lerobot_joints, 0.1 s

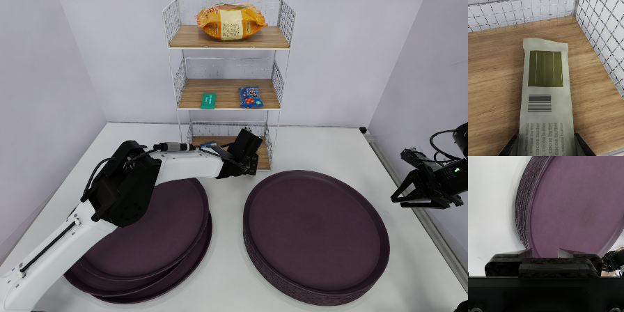R joints -16 84 63 -68 -32 -14, 263 -380 155, 15 51 -85, -2 86 52, 33. L joints -46 157 129 -13 -26 -21, 525 -30 32, 78 -17 -60, -22 -98 -1, 44. Camera -84 5 589, 75 0 -66, 1 -100 1
{"right_j1.pos": -15.8, "right_j2.pos": 84.4, "right_j3.pos": 63.2, "right_j4.pos": -67.9, "right_j5.pos": -32.3, "right_j6.pos": -14.1, "right_grip.pos": 35, "left_j1.pos": -45.5, "left_j2.pos": 156.6, "left_j3.pos": 128.5, "left_j4.pos": -13.0, "left_j5.pos": -25.8, "left_j6.pos": -21.3, "left_grip.pos": 46}

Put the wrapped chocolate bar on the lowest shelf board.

{"right_j1.pos": -15.8, "right_j2.pos": 84.4, "right_j3.pos": 63.2, "right_j4.pos": -67.9, "right_j5.pos": -32.3, "right_j6.pos": -14.1, "right_grip.pos": 36, "left_j1.pos": -45.5, "left_j2.pos": 156.6, "left_j3.pos": 128.5, "left_j4.pos": -12.9, "left_j5.pos": -25.7, "left_j6.pos": -21.3, "left_grip.pos": 37}
